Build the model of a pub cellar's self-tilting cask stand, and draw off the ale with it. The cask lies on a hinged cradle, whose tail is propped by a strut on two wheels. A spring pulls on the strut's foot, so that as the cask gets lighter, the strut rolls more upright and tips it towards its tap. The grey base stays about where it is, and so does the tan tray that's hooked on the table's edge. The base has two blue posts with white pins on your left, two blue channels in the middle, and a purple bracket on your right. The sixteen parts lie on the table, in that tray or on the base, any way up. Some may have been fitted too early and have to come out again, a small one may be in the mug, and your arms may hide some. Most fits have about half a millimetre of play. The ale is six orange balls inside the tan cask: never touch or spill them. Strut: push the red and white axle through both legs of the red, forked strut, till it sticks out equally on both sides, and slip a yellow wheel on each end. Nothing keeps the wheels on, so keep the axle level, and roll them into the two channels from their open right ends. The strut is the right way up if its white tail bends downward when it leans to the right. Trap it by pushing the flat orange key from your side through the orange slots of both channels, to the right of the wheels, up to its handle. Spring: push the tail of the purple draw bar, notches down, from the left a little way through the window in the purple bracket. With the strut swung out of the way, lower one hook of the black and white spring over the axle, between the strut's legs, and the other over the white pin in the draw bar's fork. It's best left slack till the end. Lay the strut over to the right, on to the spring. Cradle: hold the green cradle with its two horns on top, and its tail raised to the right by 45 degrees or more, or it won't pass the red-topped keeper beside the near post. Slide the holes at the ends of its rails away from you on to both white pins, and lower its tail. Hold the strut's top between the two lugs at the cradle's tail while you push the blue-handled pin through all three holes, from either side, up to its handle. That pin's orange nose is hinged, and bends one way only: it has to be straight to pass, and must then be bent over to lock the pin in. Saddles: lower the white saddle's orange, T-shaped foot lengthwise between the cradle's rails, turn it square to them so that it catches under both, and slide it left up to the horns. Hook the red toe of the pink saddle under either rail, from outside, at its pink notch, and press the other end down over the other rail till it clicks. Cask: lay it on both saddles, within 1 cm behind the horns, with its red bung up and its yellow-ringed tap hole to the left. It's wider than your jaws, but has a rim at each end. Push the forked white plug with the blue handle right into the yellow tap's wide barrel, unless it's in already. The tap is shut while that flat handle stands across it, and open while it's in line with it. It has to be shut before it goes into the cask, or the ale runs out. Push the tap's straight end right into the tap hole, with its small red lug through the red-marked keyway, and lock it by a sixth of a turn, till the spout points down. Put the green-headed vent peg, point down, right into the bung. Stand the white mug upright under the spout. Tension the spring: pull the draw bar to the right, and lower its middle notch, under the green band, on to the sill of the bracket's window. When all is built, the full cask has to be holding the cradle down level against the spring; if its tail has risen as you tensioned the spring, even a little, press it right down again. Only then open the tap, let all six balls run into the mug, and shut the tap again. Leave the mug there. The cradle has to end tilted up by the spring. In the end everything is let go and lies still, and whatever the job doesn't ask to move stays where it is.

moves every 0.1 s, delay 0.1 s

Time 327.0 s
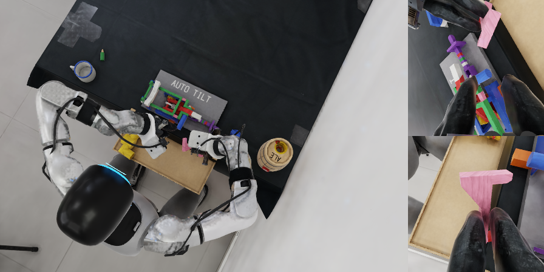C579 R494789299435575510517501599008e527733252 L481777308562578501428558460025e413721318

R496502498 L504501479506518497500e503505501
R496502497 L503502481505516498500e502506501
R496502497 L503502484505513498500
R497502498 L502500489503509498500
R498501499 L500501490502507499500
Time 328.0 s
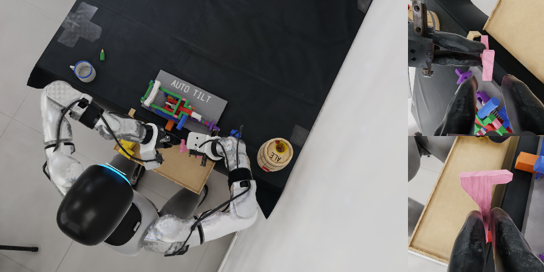C579 R493789298434575510516501599008e527733252 L483777299565575491424564488025e415722318

L500501492502506500500
L500501495501504500500
L499501496
L498502498
L498502499
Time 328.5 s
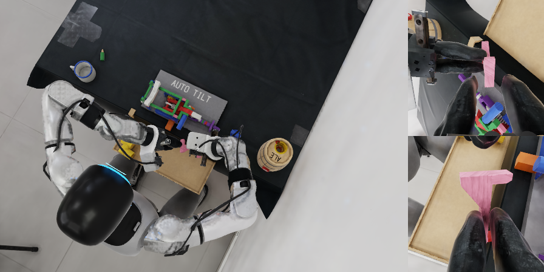C579 R493789298434575510516501599008e527733252 L484777297566575489424565493025e416722318

L498502499
L499501499
hold
hold
L503505499
L506509498
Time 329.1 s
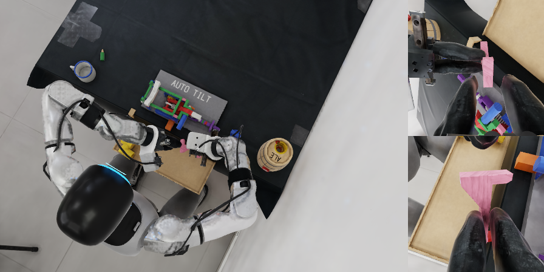C579 R493789298434575510516501599008e527733252 L484778297565575488424565493025e417723319

L508511499
L508509501500499499500
L507507502
L504504502
L503503501
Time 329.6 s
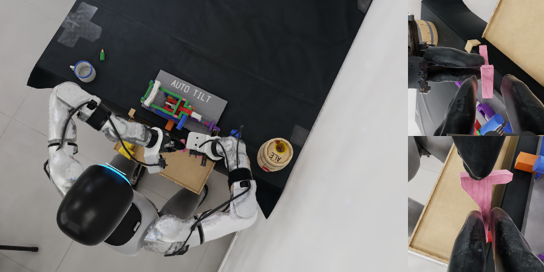C579 R493789298434575510516501599008e527733252 L486781296565575488424565493025e420726319

L504504500
L505505500500499499500
L505505500
L504504501
L503502501500499499476
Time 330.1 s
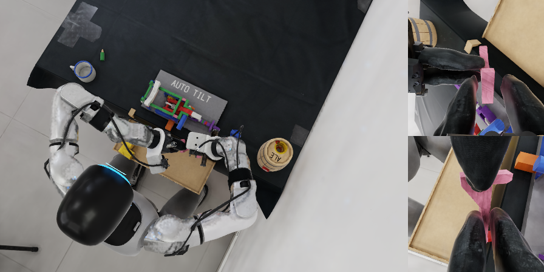C579 R493789298434575510516501599008e527733252 L488783296565575489424565493025e421727319

L501501501500499499476
L501500500500500499488
L500500500500500500490
L500500500500500500490
L500500500500500500490
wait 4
R500500501500500500514
R500500501500500500513
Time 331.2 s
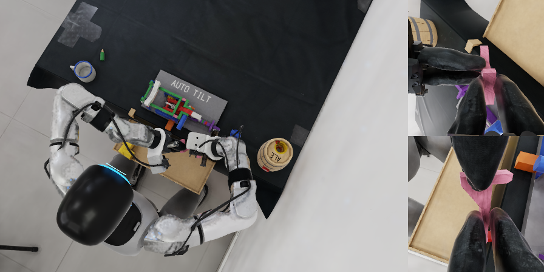C579 R493789298434575510516501599009e527733252 L488783296566574489425566492012e421727319

R500500501500500500510
hold
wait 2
R505493499
R511487498
R516481498
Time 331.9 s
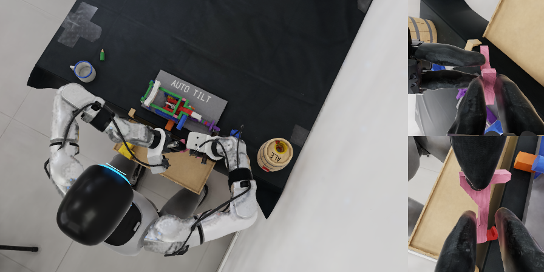C579 R495788298435575510516501599019e528733252 L488783296566574489425566492012e421727319

R516480498
R511486499
R505493499
R501498500
R501498501
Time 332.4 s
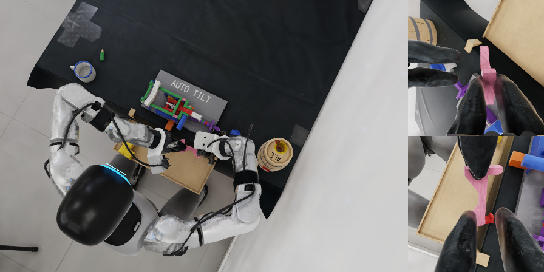C579 R499783297434575510516501599019e528730250 L488783296566574489425566492011e421727319

hold
hold
hold
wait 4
L490495502495498495490
L480490504491497490490
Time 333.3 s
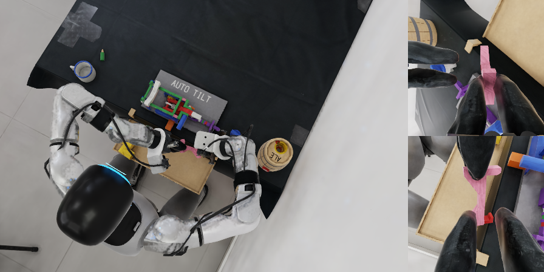C579 R499783298434574510516501599019e529730250 L487783297567573489426566491011e418727318

L478488505487496487490
L484488500486498485490
L487490500486497486490
L488490504486495486490
R499500504505504502500 L490490504486494486490
